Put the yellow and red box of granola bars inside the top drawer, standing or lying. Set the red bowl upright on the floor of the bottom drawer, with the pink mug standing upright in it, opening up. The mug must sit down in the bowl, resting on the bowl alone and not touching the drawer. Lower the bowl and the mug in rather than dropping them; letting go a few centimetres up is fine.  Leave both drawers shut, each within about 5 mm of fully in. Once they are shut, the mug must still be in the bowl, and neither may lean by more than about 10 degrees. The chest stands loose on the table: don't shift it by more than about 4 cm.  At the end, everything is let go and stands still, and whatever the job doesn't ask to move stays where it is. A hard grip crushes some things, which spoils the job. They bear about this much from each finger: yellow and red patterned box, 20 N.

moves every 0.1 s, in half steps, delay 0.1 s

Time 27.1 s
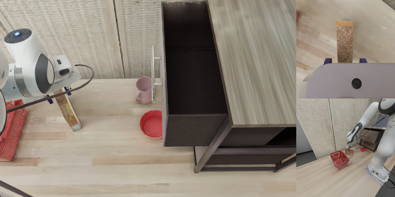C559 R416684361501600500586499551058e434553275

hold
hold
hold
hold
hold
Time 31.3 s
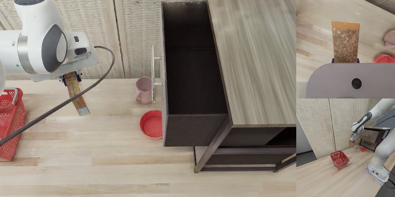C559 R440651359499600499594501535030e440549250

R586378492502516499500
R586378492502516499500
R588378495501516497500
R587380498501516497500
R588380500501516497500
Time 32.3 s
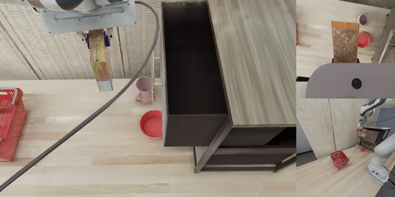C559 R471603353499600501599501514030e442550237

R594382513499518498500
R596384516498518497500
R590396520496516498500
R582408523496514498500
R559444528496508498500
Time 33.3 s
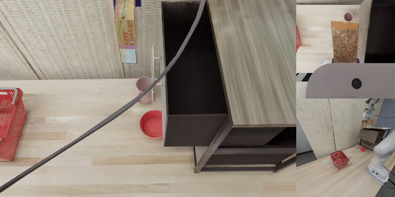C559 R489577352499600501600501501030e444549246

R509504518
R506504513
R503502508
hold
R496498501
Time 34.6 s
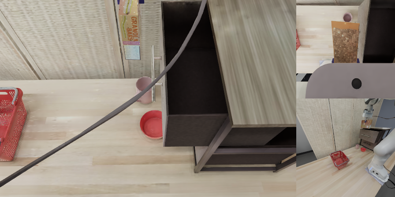C559 R491577354500600500600500501030e445549249

hold
R499504498
R499504498
R499504498
R528504499
R559502500
R558502501
R576498508
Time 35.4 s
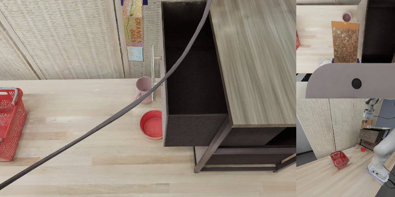C559 R495578352499600500600501501030e445549250

R586494515
R596490519
R607490521
R611490523
R608490523
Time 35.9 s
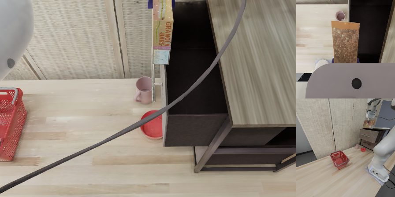C559 R510578352499600501600501501030e448550255

R598514522
R588536522
R562534522
R540550522
R525566520
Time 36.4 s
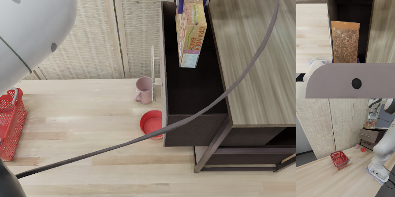C559 R522583353499600499600501500030e450551262

R515578516
R511592510
R508598505
R506596501
R505594497
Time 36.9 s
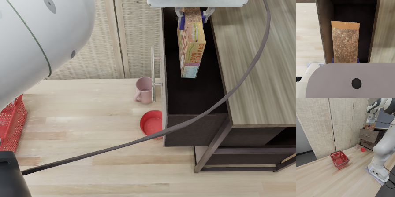C559 R524599355498600498600502501030e451551263

R504592495
R506562494
R506534494
R480512494504500495500
R456500495504500495500
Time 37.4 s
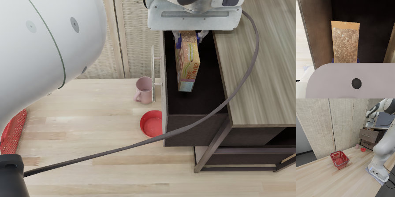C559 R523611355498600498600502501030e450550261

R430498495504500495500
R414498496503500493500
R407500496505500492500
R402504497504502495500
R407506496
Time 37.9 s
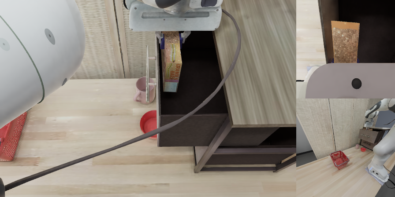C559 R510611355498600499600502502029e448550254

R416508495
R428508496
R436508496
R440508496
R442508495
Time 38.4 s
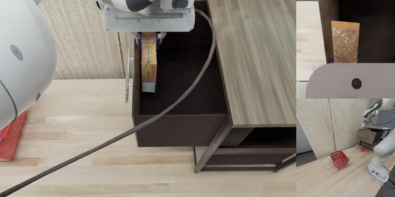C559 R497611355497600500600503501029e446549248

R457508497
R473508496
R517504496501508494500
R553502497501518494500
R558502498501518494500
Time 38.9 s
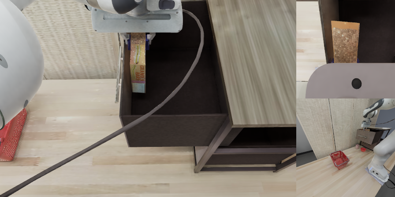C559 R494611354497600500600503499029e445549245

R568500501500522493500
R568498509500526493500
R562496515500536493500
R557496518498546494500
R550498518498552494500
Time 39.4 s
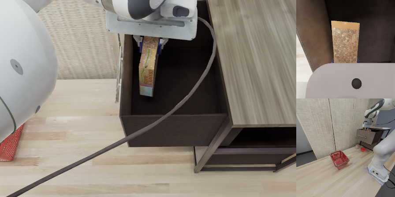C559 R502612352497600500598503482029e446549247

R544498517498556494500
R540498517498558494500
R538498518499558496500
R537498517499558496500
R535500518499558496500
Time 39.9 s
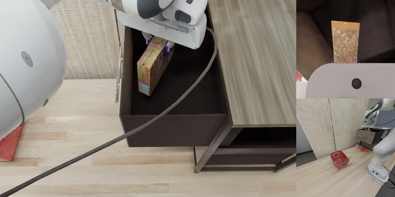C559 R506612352498600500587501450029e446549249

R535504518499558496500
R534508519499558496500
R529524519502552496500
R524540518502548496500
R518560517501544497500
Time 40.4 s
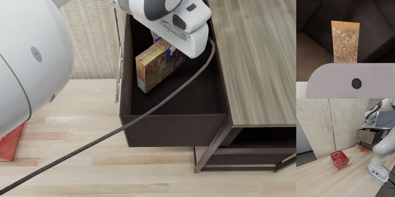C559 R510615353499600500566500425029e446549251

R513570513501540497500
R509570511502536499500
R508560509502530499500
R510548508502526499500
R510536508503522498500
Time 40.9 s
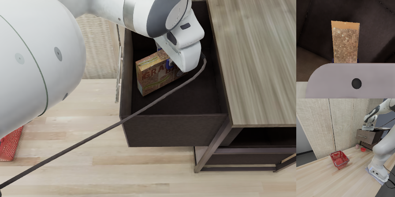C559 R511626353499600499550499413029e447550254

R510530508503518498500
R509526506503516498500
R509524506502514499500
R507524507502514499500
R508524509502514499500
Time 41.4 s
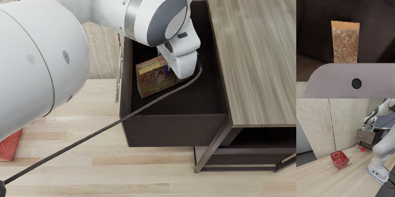C559 R511630353499600499543499410029e447550255

R508520509503510498500
R510516508503508498500
R510510508503506498500
R510506508502506499500
R510504508
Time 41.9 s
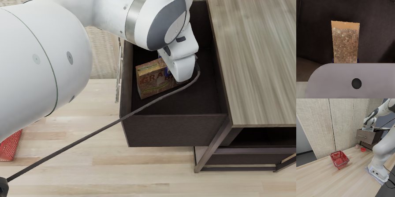C559 R511633353499600499540499408029e447550256

R508504509502504499523
R507504507502502499523
R506504506502502499512
R505502504
hold
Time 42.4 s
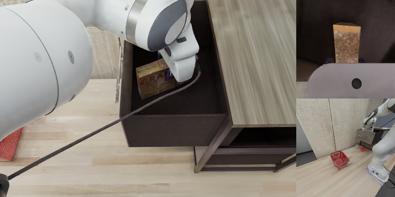C559 R512633354500600500538500408051e447550256

hold
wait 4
R498462501497498492500
R497428499493494485500
R493384497489492476495
R489354490486490471495
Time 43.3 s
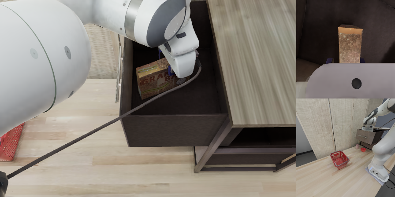C559 R512627356505600499540498408049e446550255

R480340484484490468494
R474336481484490468494
R451356479482490464494
R429374479480490463494
R413422480483492466494
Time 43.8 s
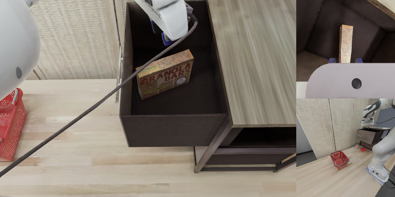C559 R505599356525597493545482412039e442549250

R408460479485492469495
R410488475485494474500
R439504473487496480500
R439510468488496482500
R435510466489496479500
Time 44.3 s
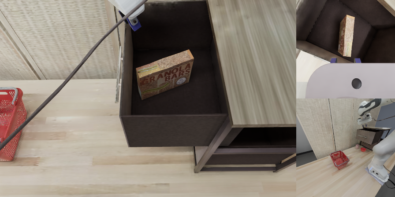C559 R489594356539591489545471416035e438549246

R422510465489496476500
R438506467491496479500
R438514467490496478500
R439524465489494476500
R458522468490496480500
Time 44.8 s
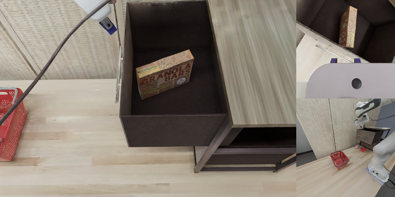C559 R475597355549586487545462419035e436549243

R477546472490496478500
R500564474490496478500
R512582475491494475500
R515594483491492475500
R513600487491490475500
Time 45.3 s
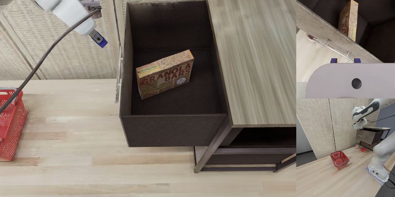C559 R472608352559579483542453422035e435550243

R511576491494492480500
R538546492497494485500
R568516494499496491500
R566500495500496493500
R582496494
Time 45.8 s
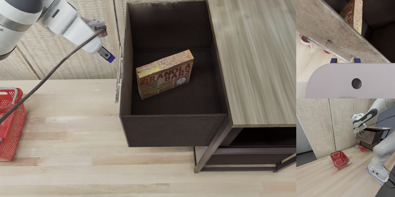C559 R477618352565574482539448424035e435549245

R589498494498496497500
R584500493496494498500
R597502494496494498500
R608502494495494496500
R601502494495494496500
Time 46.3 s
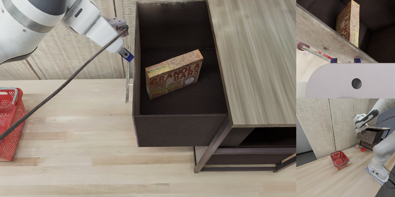C559 R489617352565574483538449423035e436549245

R607502495495494496500
R609502496493494497500
R599500495493494497500
R605500496493496497500
R612498499493496497500
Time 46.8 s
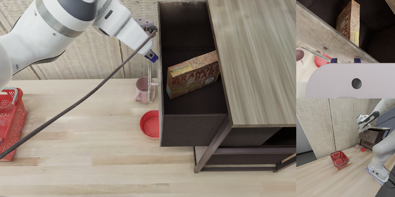C559 R504618352565574484539450423035e438549248

R603498500493496497500
R609498498493496497500
R610498500493496497500
R600498499493494497500
R593498499493494497500
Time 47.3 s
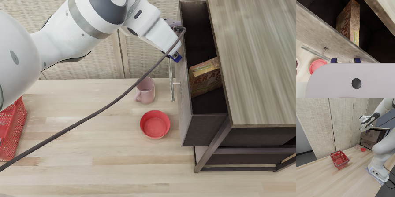C559 R519618352565575484539450423035e441549251

R584498500493494497500
R565498501493496497500
R562496500492496495500
R558496501492494495500
R558496501493494497500
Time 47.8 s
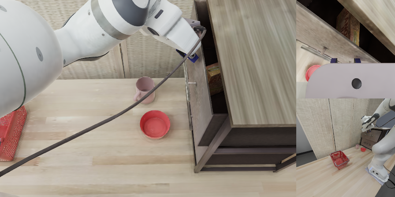C559 R528618352565574483538450423035e443549255

R550496501493494497500
R546496501493494497500
R543496500493494497500
R543496500495494496500
R545496499495494496500
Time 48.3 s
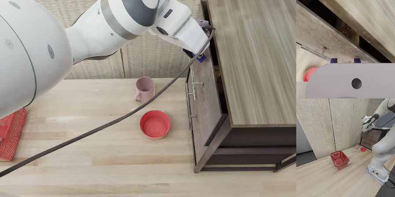C559 R532618352564575483538450423035e444549257

R548496500495494496500
R542496499493494497500
R536496500493494497500
R531496499493494497500
R526496500495494496500
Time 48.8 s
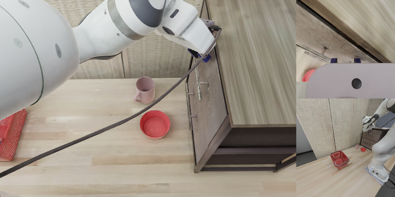C559 R535618352564575483538450423035e445550258

R525494498495494496500
R525494498495494496500
R523494499495494496500
R516494499496496498500
R516494499
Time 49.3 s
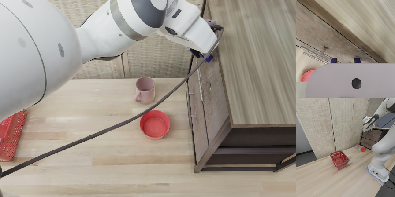C559 R536618352565574483540448424035e445550258

R516494499
R516494499
R516494499
R516494499
R516494499
R516494499
R516494499
R516494499
R486496500
R456496502499498498500
R440498503
R424520511501498509500
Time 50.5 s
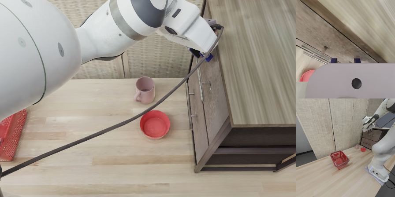C559 R535618353566574484541448425035e445550258

R414542515502498518500
R410564516504500524500
R426556510503502522500
R433566518504500524500
R434574524506498527500
